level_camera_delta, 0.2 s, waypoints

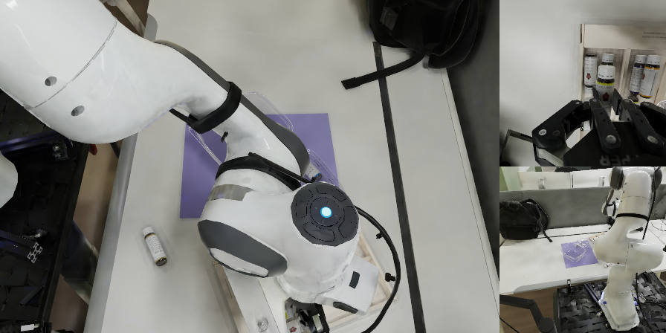R 73 782 217, 0 100 0, -37 0 93, 23. Camera 878, 0 85 53, 100 0 0

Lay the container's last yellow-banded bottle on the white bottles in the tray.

R497524499500500500477
